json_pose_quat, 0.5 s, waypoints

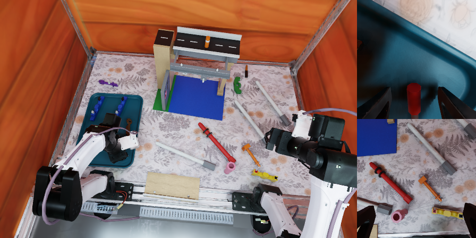R 163 -299 292, 57 10 -81, -9 -98 -18, 91. L 156 279 22, 6 -10 -99, -87 -50 -1, 49. Camera -135 19 940, 47 2 -88, 8 -100 2
{"right": {"position": [0.163, -0.299, 0.292], "rotation": [0.074, -0.950, 0.070, -0.296], "gripper": 0.091}, "left": {"position": [0.156, 0.279, 0.022], "rotation": [0.026, 0.864, -0.500, 0.051], "gripper": 0.049}}

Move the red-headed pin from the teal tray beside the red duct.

{"right": {"rotation": [0.074, -0.950, 0.070, -0.295]}, "left": {"position": [0.157, 0.279, 0.022], "rotation": [0.024, 0.867, -0.495, 0.048], "gripper": 0.009}}
